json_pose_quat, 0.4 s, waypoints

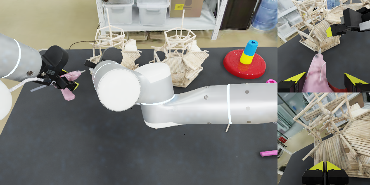R 740 197 113, 81 29 -52, -4 -84 -54, 3. L 657 295 130, 50 -31 -80, -69 -70 -16, 65. Camera 94 41 690, 67 2 -74, 0 -100 -2
{"right": {"position": [0.740, 0.197, 0.113], "rotation": [0.240, -0.858, 0.145, -0.429], "gripper": 0.003}, "left": {"position": [0.657, 0.295, 0.130], "rotation": [0.043, 0.869, -0.384, 0.310], "gripper": 0.065}}

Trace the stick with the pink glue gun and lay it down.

{"right": {"position": [0.740, 0.198, 0.114], "rotation": [0.236, -0.862, 0.143, -0.425], "gripper": 0.000}, "left": {"position": [0.624, 0.290, 0.088], "rotation": [0.060, 0.901, -0.254, 0.348], "gripper": 0.024}}
